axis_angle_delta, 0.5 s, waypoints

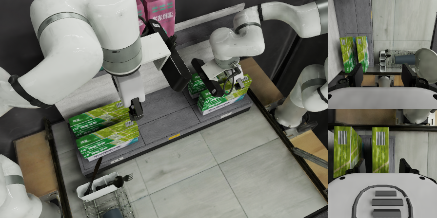R 148 -299 233, 1 -40 -92, -100 -3 1, 66. L 18 144 528, 0 -1 -100, -100 -1 0, 67. Camera -322 210 1070, 47 -21 -86, -40 -92 1

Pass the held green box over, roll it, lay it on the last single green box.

right position: -1.6 -0.8 7.5; rotation: 0.91 -0.39 0.12 0.9; gripper: 6.7
left position: 0.0 0.0 0.0; gripper: 6.7
